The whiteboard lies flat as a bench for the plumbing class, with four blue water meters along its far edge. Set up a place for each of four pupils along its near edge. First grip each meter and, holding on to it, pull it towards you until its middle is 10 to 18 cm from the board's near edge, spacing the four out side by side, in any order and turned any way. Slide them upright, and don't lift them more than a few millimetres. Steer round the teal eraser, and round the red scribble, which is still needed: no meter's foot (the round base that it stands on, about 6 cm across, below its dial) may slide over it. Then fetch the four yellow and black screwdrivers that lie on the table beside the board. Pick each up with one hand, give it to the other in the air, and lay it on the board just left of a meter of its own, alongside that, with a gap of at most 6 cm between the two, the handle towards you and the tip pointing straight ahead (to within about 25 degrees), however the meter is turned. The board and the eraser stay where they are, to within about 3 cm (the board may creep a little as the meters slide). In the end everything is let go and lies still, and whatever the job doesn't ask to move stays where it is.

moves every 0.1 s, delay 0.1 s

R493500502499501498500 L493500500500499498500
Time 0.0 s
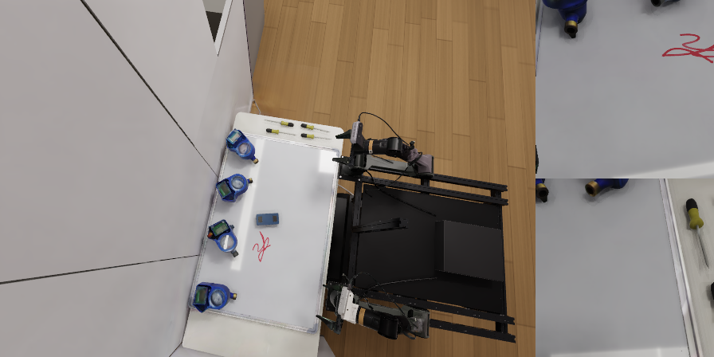C576 R570761349418554517522503597101 L549764198418553520527505596101

R486500503498501497500 L486500501499499497500
R473501506497503495500 L472502502498498494500
R463502508496504493500 L461503502498497492500
R459502509495504493500 L456505502498496492500
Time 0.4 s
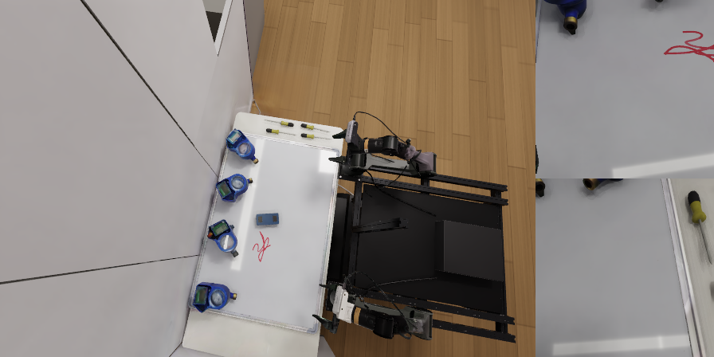C576 R567762349420558517523504597101 L546764198420556519527505596101

R458503509495504493500 L455506501498496492500
R457502509496504494500 L455507501497496492500
R457502509496505495500 L456507503498497492500
R456502509497505495500 L455504504499497494500
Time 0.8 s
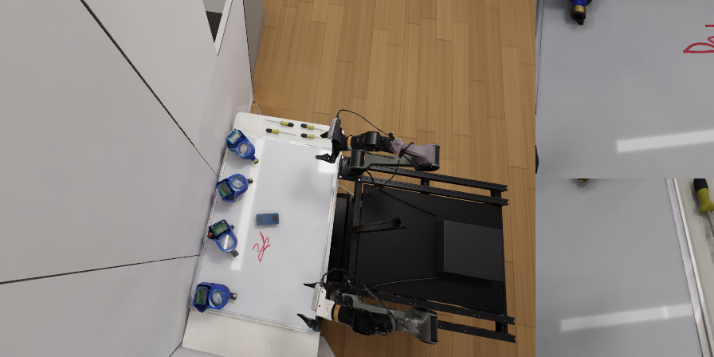C576 R552766352429569516529508595101 L530768198427568513523505597101

R455502510497505495500 L454503503498496495500
R456502509497504496500 L455503504499497495500
R456502508498504496500 L454504503499496495500
R456503509498505496500 L454504503499497495500
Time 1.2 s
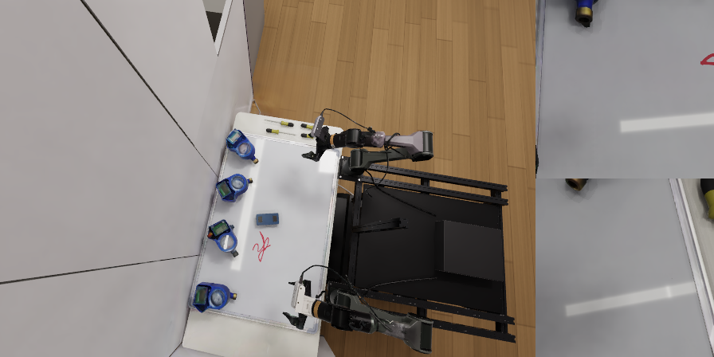C576 R540768354436575516534509594101 L518770198433573509520506598101

R456503509498505496500 L455505502500496495500
R456505507498505496500 L455506500500496496500
R455506505499504495500 L454508499500496496500
R457506504499505496500 L456509498500497495500
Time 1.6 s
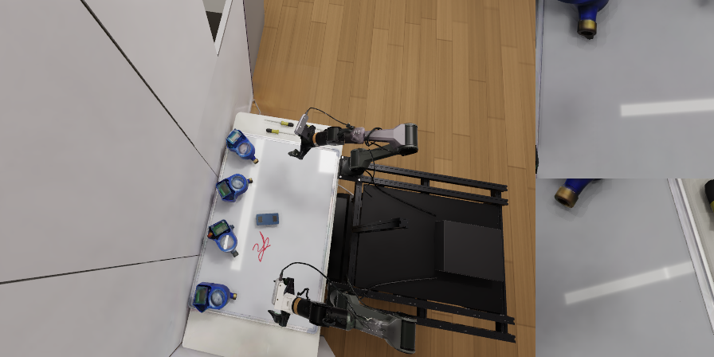C576 R525772357444581517541509591101 L503774199440579506518506598101

R457507503499505496500 L456508497500497496500
R458509503499505495500 L455509497501497496500
R460510503500505495500 L457509497502497496500
R461511502500505494500 L456510497502497496500
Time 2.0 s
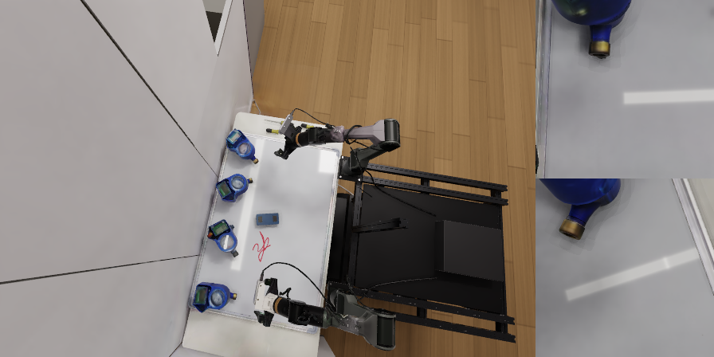C576 R510775358449584518547509588101 L489777198445583503515507599101

R461511502501506494500 L456510496502497496500
R469509501501505495500 L465509496502498497500
R469509501501505496500 L468510496502498496500
R467510502501505496500 L466511496502498496500
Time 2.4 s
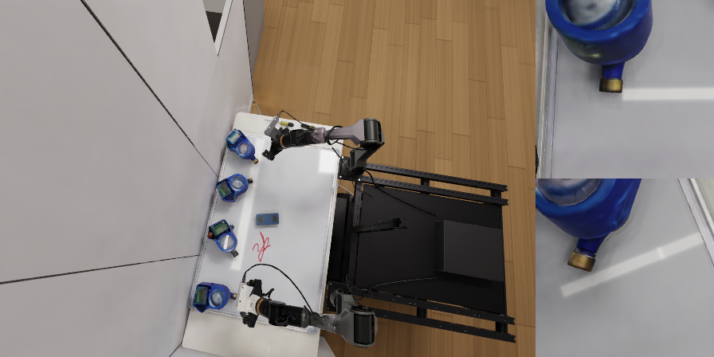C576 R498778358455587521553507585101 L475780196447585502513505599101

R462511502502506496500 L461512496502498495500
R463511502502506496500 L461512496503498496500
R470509502502505496500 L468511497503498496500
R476508502501505497500 L474510498502498497500
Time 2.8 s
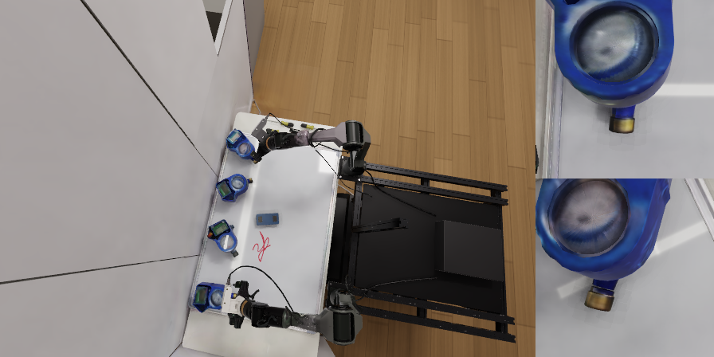C576 R485782358460588524558505581101 L462784194451587502511504599101

R480507502501504497500 L478509499502499497500
R483507502502503498500 L481508499502499497500
R486506502502503498500 L485507499502499498500
R489505502502503498500 L488506500
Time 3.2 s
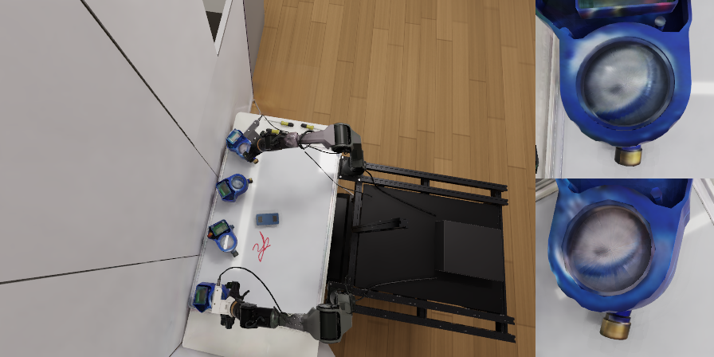C576 R478785359463589525561503579101 L455787193453588503510503599101

R491503502501502498500 L490506500502499498500
R492503502 L491505500
R492503502501502499500 L491505500
R493503501 L491504501
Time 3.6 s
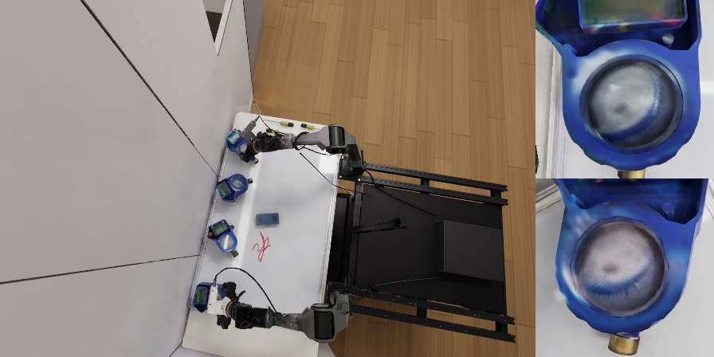C576 R475786359464590526563502578101 L452788193454589503510502599101

R494503501 L492504501
R496501501 L495503501
R498500501 L498502501
L499502501
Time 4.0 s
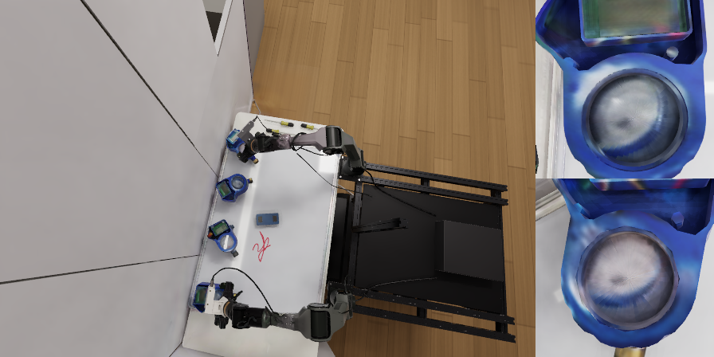C576 R473787359465590527564502577101 L449789193454589503510502599101

hold
hold
hold
hold
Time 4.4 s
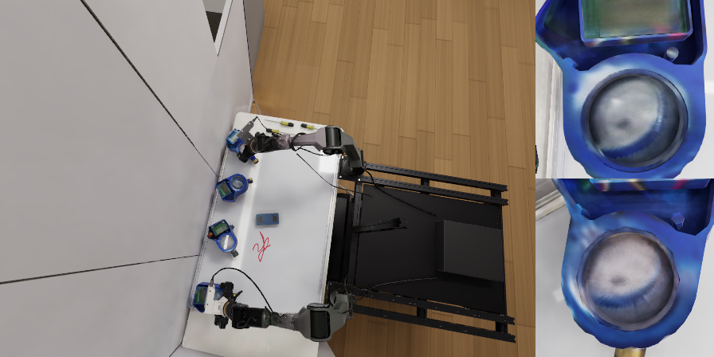C576 R473787359465590527564502577101 L449789193454589503510501600101

hold
hold
hold
hold
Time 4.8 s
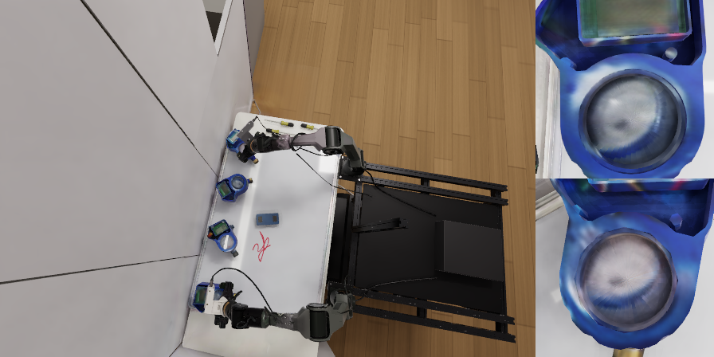C576 R473787359465590527564501577101 L449789193455589504510501600101

R499505501501505500500 L499505499500500499500
R497510502501510499500 L498511499
R496513503501514499500 L495517500
R496514504501515499500 L492521501501500499500
R495519507500511500500 L489522501
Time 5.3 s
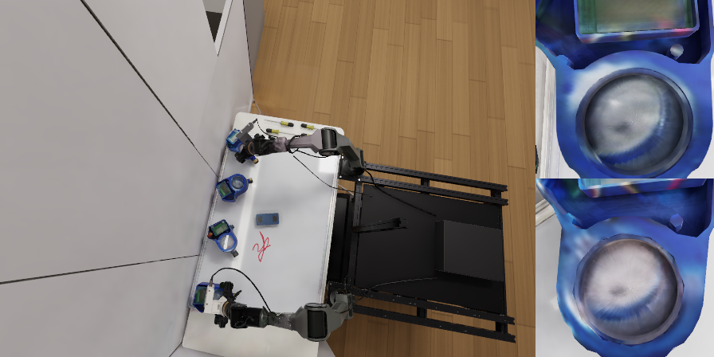C576 R471790360469589532572500570101 L449793193456590504510500600101

R494522509500506500500 L487520501
R494522510 L487515501
R493513507 L490508501
R492509509 L492505501
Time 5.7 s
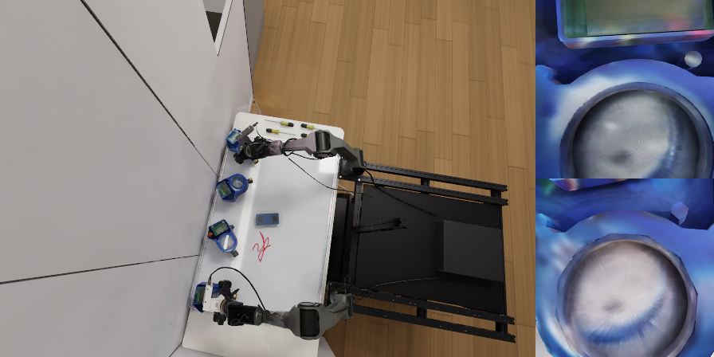C576 R471798361474590535576498564101 L446801193458591505510499600101

R492508509 L492504501
R493508509 L492505501
R494508508 L493505501
R494507508 L493504501
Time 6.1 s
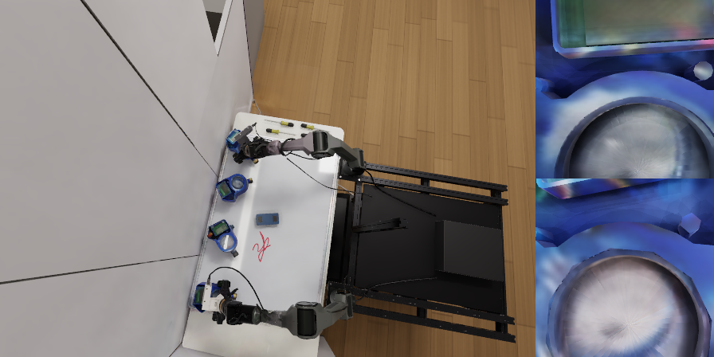C576 R469801362473590535576498565101 L445803193458591505509499600101

R494507507 L493504501
R494507507 L493503502
R494506507 L494503502
R495503506 L495501501
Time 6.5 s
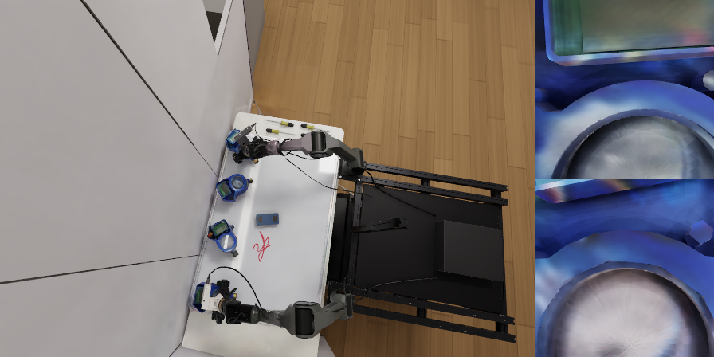C576 R469804363473590535576498565101 L444805193458591505509499600101

R496500505 L496499501
R496499505 L496498501
R497499505 L496498501
R497498505 L496498501
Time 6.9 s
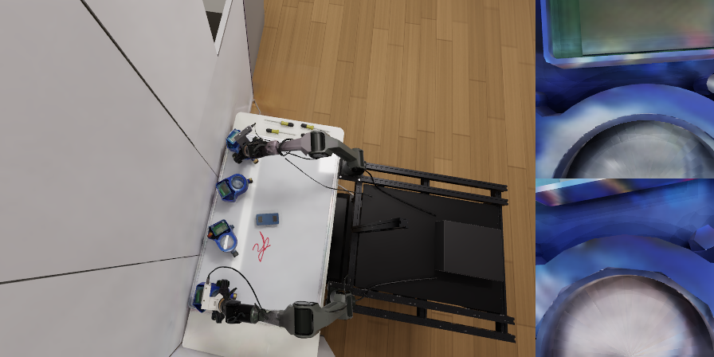C576 R468805364473590535576498565101 L444806193458591505509499600101

R498499504 L497498501
R499499502 L497498501
L498499501
hold
